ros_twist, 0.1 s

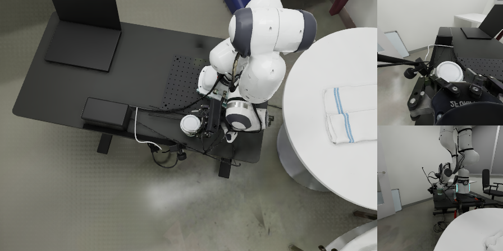R -145 -220 93, -85 -4 -52, -5 100 0, 89. Camera -63 -626 1391, -6 29 -96, 98 20 -1

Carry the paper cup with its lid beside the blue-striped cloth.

twist: {linear: {x: 0.000, y: 0.000, z: 0.000}, angular: {x: 0.00, y: 0.00, z: 0.00}}
gripper: {position: 0.089}
